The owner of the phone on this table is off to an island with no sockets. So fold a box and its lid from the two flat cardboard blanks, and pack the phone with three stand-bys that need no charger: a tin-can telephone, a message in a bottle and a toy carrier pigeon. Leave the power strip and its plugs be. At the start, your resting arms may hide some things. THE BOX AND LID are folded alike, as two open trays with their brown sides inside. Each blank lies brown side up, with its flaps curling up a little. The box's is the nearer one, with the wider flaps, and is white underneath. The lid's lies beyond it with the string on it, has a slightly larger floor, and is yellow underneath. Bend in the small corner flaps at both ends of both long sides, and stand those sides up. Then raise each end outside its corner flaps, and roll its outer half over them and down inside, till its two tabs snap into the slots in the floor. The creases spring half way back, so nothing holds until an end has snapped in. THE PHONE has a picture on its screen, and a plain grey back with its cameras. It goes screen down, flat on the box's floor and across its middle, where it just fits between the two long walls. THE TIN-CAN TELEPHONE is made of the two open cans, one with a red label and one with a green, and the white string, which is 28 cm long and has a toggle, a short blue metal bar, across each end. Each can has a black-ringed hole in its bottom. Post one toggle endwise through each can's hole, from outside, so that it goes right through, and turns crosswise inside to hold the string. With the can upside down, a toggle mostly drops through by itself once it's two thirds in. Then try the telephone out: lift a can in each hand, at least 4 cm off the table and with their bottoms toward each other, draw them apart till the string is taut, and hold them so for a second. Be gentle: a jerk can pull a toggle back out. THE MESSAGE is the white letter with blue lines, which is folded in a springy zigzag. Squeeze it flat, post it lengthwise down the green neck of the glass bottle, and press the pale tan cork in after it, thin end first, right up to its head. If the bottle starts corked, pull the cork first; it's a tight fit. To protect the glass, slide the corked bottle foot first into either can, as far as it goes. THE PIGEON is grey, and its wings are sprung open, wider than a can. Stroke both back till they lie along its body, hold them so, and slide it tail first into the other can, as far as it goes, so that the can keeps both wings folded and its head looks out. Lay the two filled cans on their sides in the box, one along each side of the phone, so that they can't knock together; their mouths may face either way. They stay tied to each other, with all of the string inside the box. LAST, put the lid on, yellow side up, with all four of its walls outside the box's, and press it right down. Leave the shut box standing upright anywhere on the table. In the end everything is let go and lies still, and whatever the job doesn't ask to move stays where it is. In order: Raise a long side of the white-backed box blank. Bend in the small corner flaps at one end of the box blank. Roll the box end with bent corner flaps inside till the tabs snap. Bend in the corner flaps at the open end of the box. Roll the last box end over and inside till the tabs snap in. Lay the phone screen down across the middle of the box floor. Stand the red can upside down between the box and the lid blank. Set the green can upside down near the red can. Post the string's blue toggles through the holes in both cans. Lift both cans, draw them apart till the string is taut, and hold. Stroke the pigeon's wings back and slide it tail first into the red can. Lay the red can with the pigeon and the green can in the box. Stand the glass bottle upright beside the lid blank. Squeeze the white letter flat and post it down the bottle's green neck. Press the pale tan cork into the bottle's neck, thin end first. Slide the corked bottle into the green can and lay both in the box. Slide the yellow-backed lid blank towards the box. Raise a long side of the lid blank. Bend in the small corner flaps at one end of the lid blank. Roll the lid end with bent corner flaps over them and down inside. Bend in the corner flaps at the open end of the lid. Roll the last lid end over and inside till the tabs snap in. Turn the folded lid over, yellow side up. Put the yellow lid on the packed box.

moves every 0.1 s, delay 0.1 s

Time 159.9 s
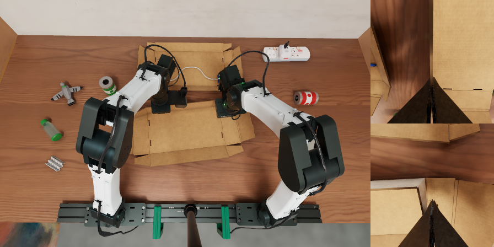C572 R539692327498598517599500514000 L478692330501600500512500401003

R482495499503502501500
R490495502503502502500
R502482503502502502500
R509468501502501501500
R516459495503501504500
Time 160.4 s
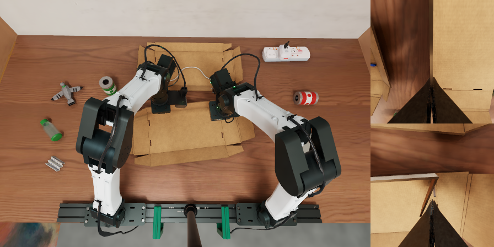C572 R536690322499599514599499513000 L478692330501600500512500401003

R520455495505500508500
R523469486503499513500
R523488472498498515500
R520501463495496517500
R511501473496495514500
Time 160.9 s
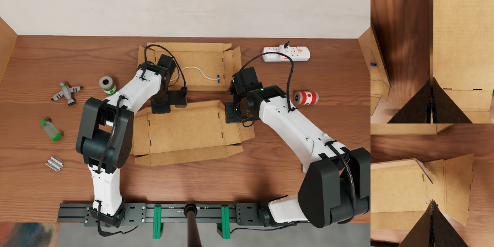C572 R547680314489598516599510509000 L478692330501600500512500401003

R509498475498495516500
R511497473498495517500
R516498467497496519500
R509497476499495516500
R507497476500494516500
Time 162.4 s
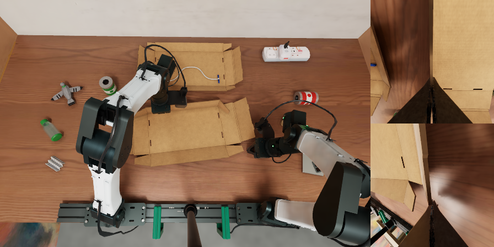C572 R558695289452588505588547511000 L478692330501600500512500401003

R469480510502502494500
R472477513504504487500
R475480514503505482500
R476482514504507479500
R477485514505508478500
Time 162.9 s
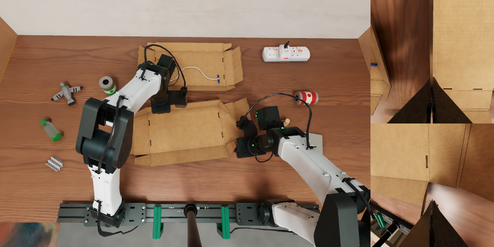C572 R544689289468594506593531518000 L478692330501600501512501401003

R479490511505509478500
R480494510506509479500
R487496511505508486500
R495497511504508492500
R504484512503507497500
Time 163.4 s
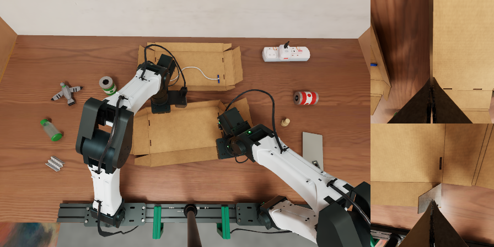C572 R537688289490599510598508517000 L478692330501600501512501401003

R506472512502504499500
R506462514503502501500
R505456518506501502500
R502467517506500502500
R500480515505499502500
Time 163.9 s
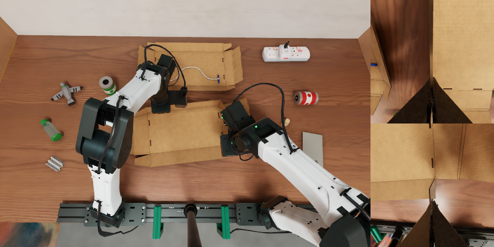C572 R540679289494599509599505512000 L478692330501600501512501401003

R500489511503499501500
R500491510503499501500
R499491510503499501500
R499491510503500501500
R499491511503500501500
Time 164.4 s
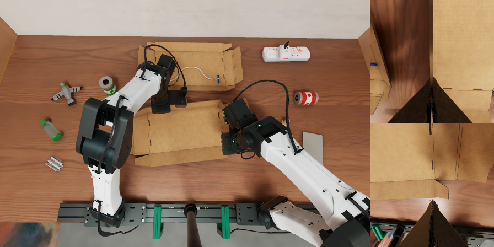C572 R540677290493599510599505512000 L478692330501600501512501401003

R499491511504500501500
R499491511504500501500
R499492510503500501500
R499492509503500501500
R499492509503500501500
R500492509503500501500
R500492509
R499492509
R500492509
R499492509
R500492509
R500492509
R499492509
R499492509
R500492509
R500492509
R499492509
R500492509
R501491510509500501514 L501485502504501501498
R503490510516500502507 L502470504509503501498
R504492509516500501500 L501469505510503501498
R508496504515501500500 L502464505511505502498
R508498505516502500505 L500466502510506503498
R507498503513502499505 L500476500508506503498
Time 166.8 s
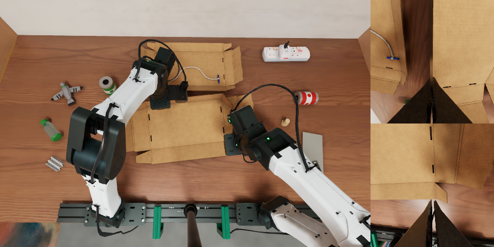C572 R541675292490595530599506513006 L479679333502599514511513401003

R507496504515502499506 L500471501510506503498
R508497506517502499500 L499468499510507504498
R508497504514503499500 L499477498508506504498
R509497504515503499505 L499474496509506505498
R509497506518503500505 L499472493510505505498
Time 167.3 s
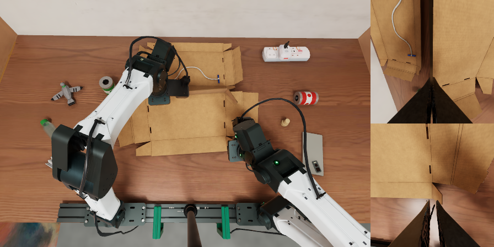C572 R543673293489586549599505513014 L480665334503596527507527404003

R511496505521503500507 L499468490512504505498
R512495504521504499505 L499465489513503504498
R510497503514503498500 L498479493509502504498
R510498504513504498505 L498485493508501504498
R508497505513503498505 L498490493507501505498
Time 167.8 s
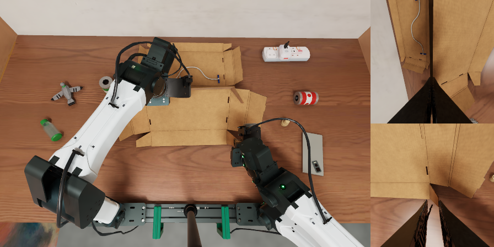C572 R546672294489572568599504512022 L481651331504591541504541409003

R508497503513503498500 L499488492507501505498
R507497503509502498500 L498491495505500504498
R507498503508502497505 L498492497505499503498
R506498504508501498505 L498496497504499503498
R505500502507501497500 L499496496504499503498
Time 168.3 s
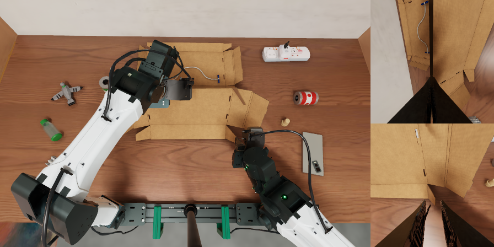C572 R547671295489561579599504510029 L482645328503587549502549413003

R505499502506501497500 L498496497504499503498
R504498502506501497500 L498496498504499503498
R504498503506501498500 L498497498503499503498
R504498502506501498500 L499498498503499502498
R504499502505500497500 L499499498502499502498
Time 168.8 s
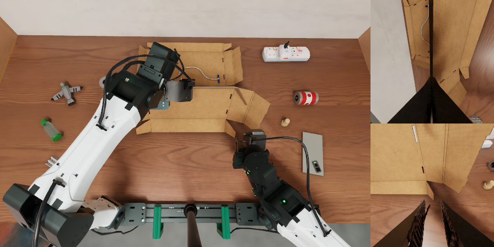C572 R548671295490554583600503509030 L482641327503584553501553415003

R503499502503500497500 L498501499502499502498
R502499502502500497500 L498504500
R501498502 L498506500
R501498502 L499506500
R501498502 L499506500500499503498
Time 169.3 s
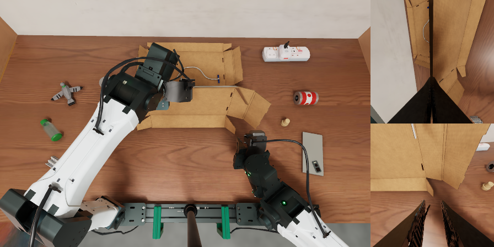C572 R549671295491553584600502509030 L482640326503584555502555416003

R501498502 L499506500
R501498502 L499506500
R501498502 L498506500
R501498502 L498506501
R501499502 L498507501
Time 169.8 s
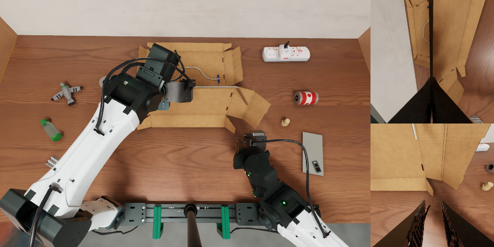C572 R549671295491553585600502510030 L482640326502583555501555417003

L498506501
L498507501
L498506500
L498506500
L498506500
L499506500
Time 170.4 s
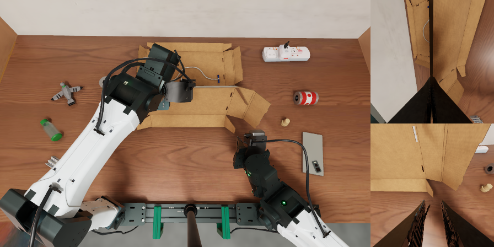C572 R549671296491552585600501510030 L482640326502583555502555417003

L499506500
L498506500
L498506501
L498506501
L498506500
L498506500
L498506500
L498506500
L498506500
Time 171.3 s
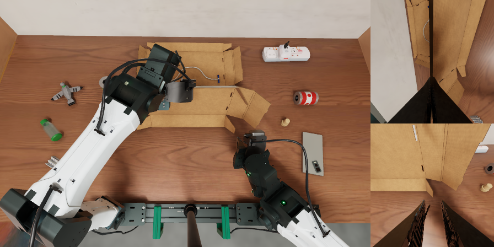C572 R549671296491552585600500510030 L482640327502583556501556417003

L498506500
L499505500
L500504500
L500503500
L500503500
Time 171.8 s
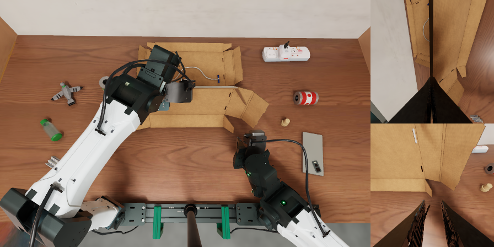C572 R549671296491552585600500510030 L481640327501583556501556417003

R501500503 L500514504500500500498
R502501506 L500524508502500500498
R501501508501500501500 L500533508503500501498
R499502507 L500535506502501501498
R497503507500496501500 L498533502507502503498
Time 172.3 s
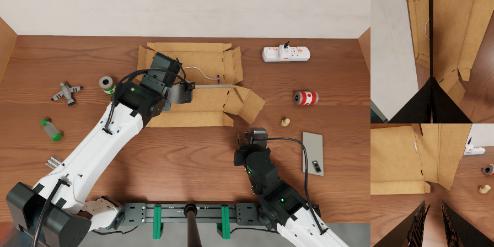C572 R550670298494550587600501507030 L481649330499579561502561421003

R497504507500496501500 L497531499513503505498
R496505506499495500500 L496530494517504507498
R495505506499495500500 L495533491516504509498
R495504506499495501500 L494538491514504511498
R495504506499495501500 L492542490512504512498
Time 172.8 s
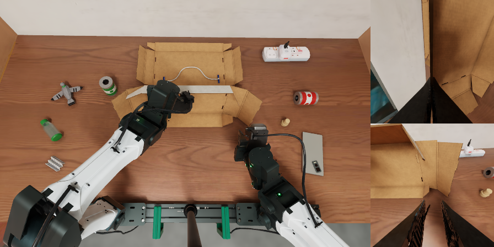C572 R551671302493548587600500507030 L481654333500553585500585447003

R495504503499496501500 L492540489503503512498
R495503503499496501500 L492543488500503514498
R496502504500496501500 L493544490501503514498
R496502504500496501500 L492549490501503516498
R495503502499496501500 L492548490495502516498
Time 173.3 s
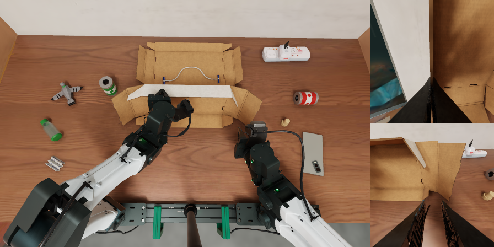C572 R551672305492547588600500508030 L481656333501531595500595469003

R495502501499496501500 L492549490493502517498
R496501502500497501500 L492549490494502517498
R496500503500497501500 L492552490495502518498
R496501503499497501500 L491553490495502519498
R496501503500497501500 L491555490494502520498
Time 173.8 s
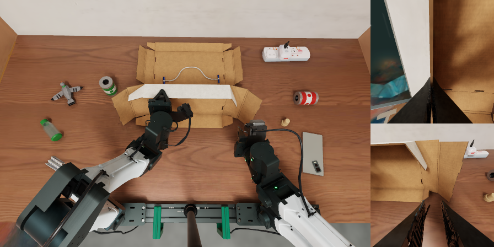C572 R551673305492548587600500509030 L481657333501518598500598482003

R495499502500497502500 L491554490490502520498
R496499501500497502500 L491553489487501520498
R496499500500497502500 L492552489485501519498
R496499500500497501500 L492552489485501519498
R496499499500497501500 L492551489485501519498
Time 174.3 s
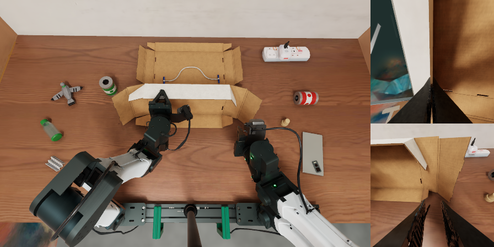C572 R551674306492549587600500510030 L481657333501513599500599487003

R496499499500497501500 L491552489485501519498
R496499500500497502500 L491552489485501519498
R496499500500498502500 L491551489485501519498
R496499500 L492552489485501519498
R496499499 L492552489485501519498
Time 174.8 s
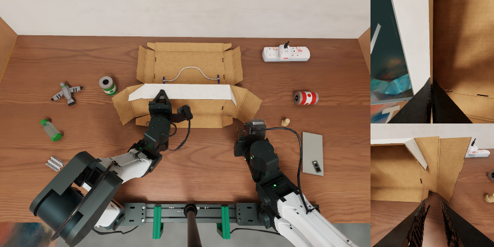C572 R551674306491549587599500510030 L481657333501513599500599487003

R495499499500497502500 L491551489485501519498
R495499499500497502500 L491551489485501519498
R495499499500497502500 L492551489485501519498
R495498500 L492552489485501519498
R495498500 L491551489485501519498
R496498500 L491551489485501519498
R496498500 L492552489485501519498
R496498500 L492552489484501519498
R496498500 L491551489485501519498
R496498500 L492551489485501519498
R496498500 L492551489485501519498
R497498500 L491551489485501519498
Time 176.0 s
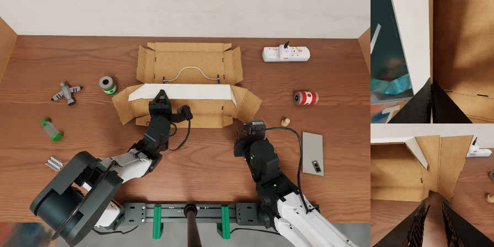C572 R551674306490549587599500511030 L481657333501513599500599487003

R497498500 L491551489485501519498
R497498500 L492551489485501519498
R497498500 L492551489484501519498
R497498500 L491551483485501519498
R497498500 L492550479485501519498
R498498500 L492548477486502519498
R498498500 L493548480486502519498
L493548481485502519498
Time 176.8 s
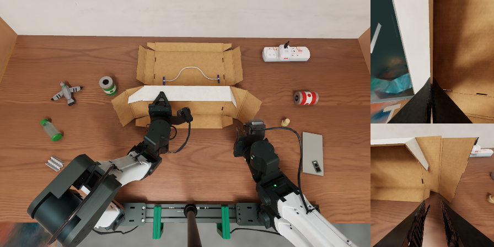C572 R550674306489549587599501512030 L481657331500512599500599488003

L493548481485502519498
L493547480485502519498
L493548480486502519498
L493548481486502519498
L493549484485502520498
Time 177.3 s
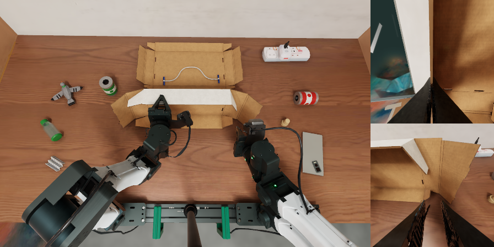C572 R550674306489549587599501512030 L481656327500511599500599489003

L493549486485502520498
L493549488485502519498
L493550488485502520498
L493549488485502519498
L493549488485502519498
L493549489485502519498
L493549489485502519498
L493549486485502520498
L493549482484502520498
L493548480484503520498
L493548483485503520498
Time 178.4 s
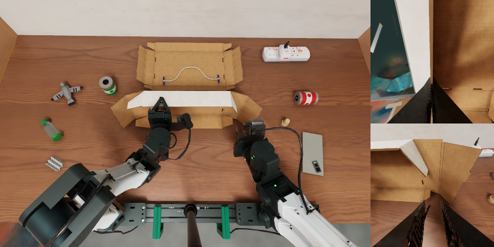C572 R550673306489549587599501512030 L481656325500512599500599488003

L493548486485503520498
L493549488485502520498
L493549489485502520498
L493549489485502520498
L493550489485502520498
L492550489485502520498
L493551488485503520498
R515500503499496500500 L493551489485502520498
R529501505499491499500 L493550489485502520498
R534502505499485499500 L493550489485502520498
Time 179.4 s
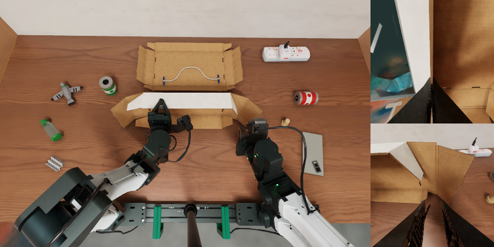C572 R555673307491548587600502510030 L481656324500512599500599488003

R516505500499481499500 L493550489485502520498
R509505501499476499500 L493550489485502520498
R513503504499475500500 L492550489485502520498
R521498509501475500500 L492551489485502520498
R510489510505476500500 L493550489485503520498
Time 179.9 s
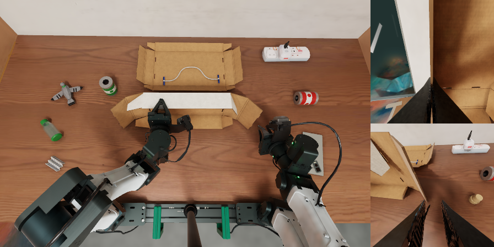C572 R572677308482554582598504519030 L481656324500512599500599488003

R498487521507479499500 L493550489485502520498
R493489533506484499500 L493550489485502520498
R497492537504489500500 L493550489485502520498
R497495540503493500500 L492550489485502520498
R495496543503494500500 L492551489485502520498
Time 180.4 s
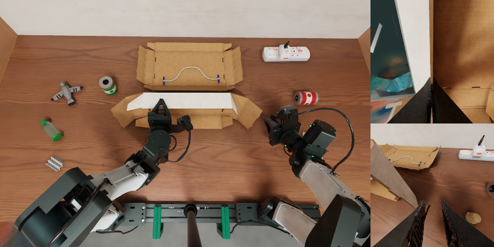C572 R576676320467551580593503536030 L481656324500512599500599488003

R495498540501495501500 L493550489485503520498
R485498525500492501500 L493550489485503520498
R473497512500489502500 L493550489485502520498
R467497502501483502509 L493549489485502520498
R466498497500480502509 L493550489485502520498
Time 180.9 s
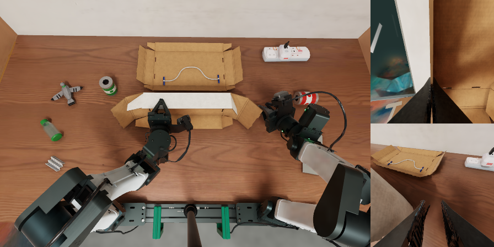C572 R570676328458550576589504546034 L481656324500512599500599488003

R474497492501476502515 L493550489485503520498
R480494489503472502511 L493550489485502520498
R485492487505470502515 L493550489485502520498
R489490487508469502510 L493550489485502520498
R486488488511473501514 L492551489485503520498
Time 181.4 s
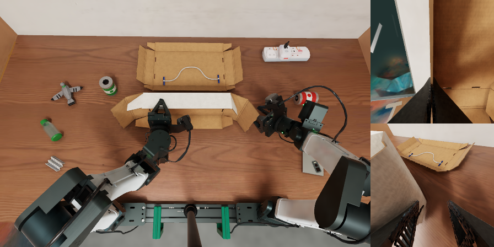C572 R563678321436554555571515569058 L481656324500512599500599488003

R483487490513477501510 L492551489485503520498
R479489489511484501513 L493550489485503520498
R478491490508489502509 L493549490485502520498
R474493493505490502500 L493549490485502520498
R469494494503489503500 L493550489485502520498
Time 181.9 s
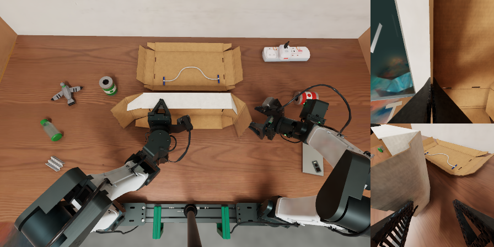C572 R558676317427550547557507582076 L481656324500512599500599488003

R468495497502489504500 L493550489485503520498
R469495498502490504500 L493551489485503520498
R468496498501493504489 L493550489485503520498
R468497498499495505489 L493550490485502520498
R469499493498503509486 L493549490485502520498
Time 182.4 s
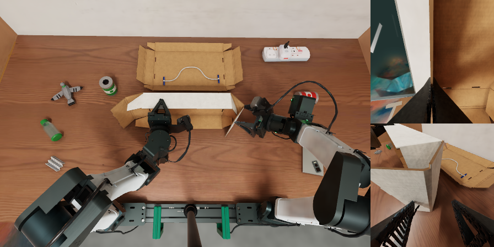C572 R549675319423548542548501588068 L481656324500512599500599488003

R471499490499509511491 L493550489485503520498
R475500489496517512489 L493551489485503520498
R480502491493522513493 L494550489485503520498
R485505496490527512492 L494549490485503520498
R489507499490529511495 L494550490485503520498
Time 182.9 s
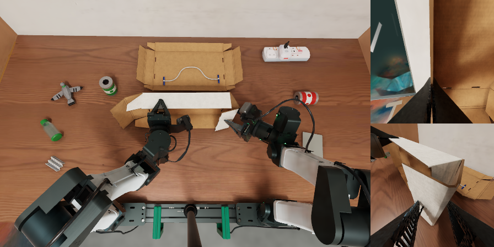C572 R539673318428534560562493578049 L481656324499512599500599488003

R491508501491529511493 L494550489485503520498
R493508502493529510495 L494550489485503520498
R497509505495529508494 L494551489484503520498
R500510507497529507500 L494550490484503520498
R502511509498530505495 L495550490485504520498
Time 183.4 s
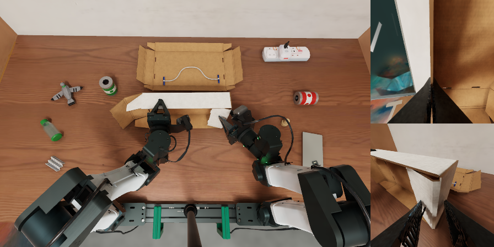C572 R535672319447528580583498555041 L480656324498512599500599488003

R504511509498530505500 L495550490485504520498
R506511510499530504495 L497550490484505520498
R508511511499531503500 L498550490484505520498
R509510514498528502491 L498550490484505520498
R510507514499524501493 L498550490484505520498
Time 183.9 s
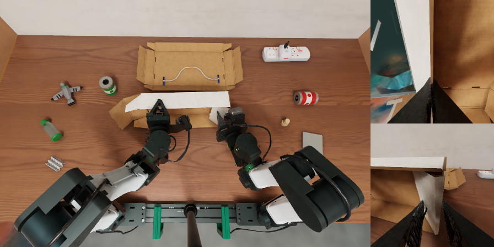C572 R534674323479524595598500522031 L479656324497512599500599488003

R510504514499520501500 L498550490484506520498
R508503513500518501500 L498550490484506520498
R508501510500514501500 L498550490484506520498
R508501507501511501500 L498550490484506520498
R508500504501508501500 L498550490484506520498
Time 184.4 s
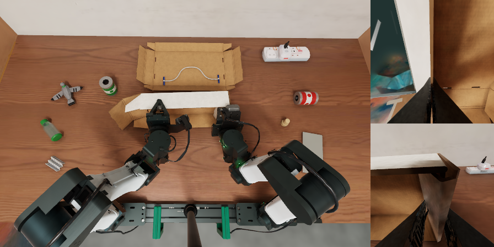C572 R535676326493525596600499508028 L479656324496512599500599488003

R509500504501507501486 L498550490484506520498
R510500503500507501486 L498550490484506520498
R510500503500506501479 L498550490484506520498
R508500502500504501485 L499550490484506520498
R506500502500503500492 L499550490484506520498
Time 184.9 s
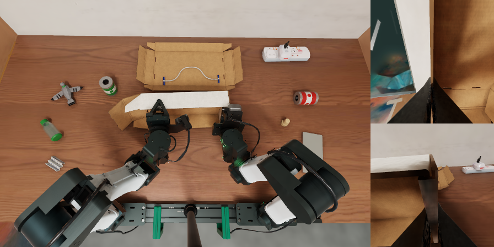C572 R536675326496525597600500504009 L479656324496512599500599488003

R506500502500502500492 L499550490484506520498
R505500502500502500492 L499550490484506520498
R505501502 L499550490484506520498
R506500502 L499550490484506520498
R505500502 L499550490484506520498
R505500502 L499550490484506520498
R506501502 L499550490484506520498
R505500502 L499550490484506520498
R505501502 L499550490484506520498
R504500501 L499541492487505516498
R502500501 L499533494490504513498
R502500500500501500492 L499526496492503511498
L499521497494502509498
L499518498495502507498
R501500500 L499516499495501506498
L499513499496501505498
L499510500497501504498
L500507501498501503498
L500505501499500502498
R500500500 L500504502
R500500499500500500492 L500504502
R500500499 L500504502
L501504502499501502526
L501504502499501502526
L501504502499501502517
L501504501
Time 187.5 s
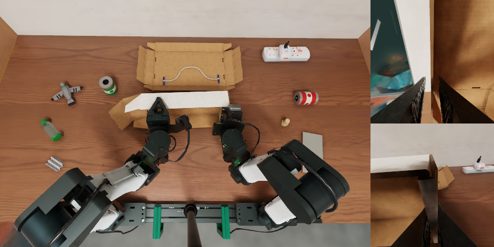C572 R536675326496525597600500504009 L479656324496512599500599488027

L501504501
L501504501
L501504502
L501503502
L502504501
L502504501
L501504501
L501504501
L501504501
L501504501
L501504501
L502504501
L502504501
L501503501
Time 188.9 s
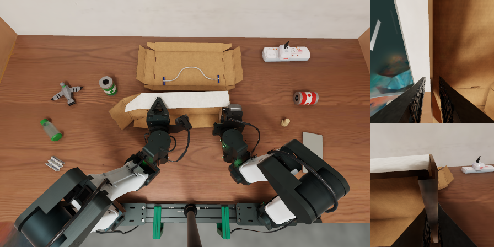C572 R537675326497525597600500503009 L479656324496512599500599488028

L501502501
L501502501
L501502501
L502502501
L501502501
L501502501
L502502501
L501502501
L501502501
L501502501
L501502501
L501502501
L501502501
hold
R500500501 L500500486498499499500
R501500501 L500498471497498498500
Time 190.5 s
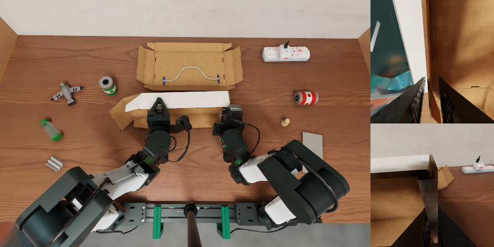C572 R537675326497525597600500503009 L480658324497513599498599487028

L499493466498497497500
L496490468496494492500
L492492471492490490500
R502500500492500500492 L492490475490487486500
R503499499485501499492 L493490481490485483500
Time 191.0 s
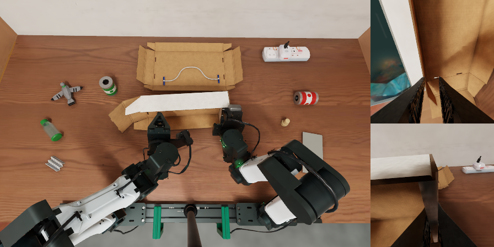C572 R537675326496526596600500504009 L479661310495529595492595470028

R503497499481500500492 L499477489494484477500
R501498501480499500492 L502474492496484475500
R499499501480498500492 L503478492495484475500
R497500501479497500492 L504481492493485476500
R497502501479496500492 L506485492492486477500
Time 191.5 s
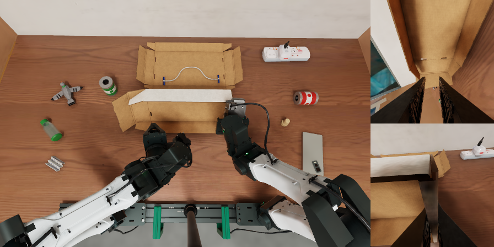C572 R540676323501556583600499499009 L474662301481552583508585448028

R496503501479496500492 L507489491490487478500
R496505500479495500492 L506495491488487479500
R495506500478495501492 L505497491488487480500
R495509501478496501492 L503499491487487481495
R495510501478496501492 L500501491486487483495
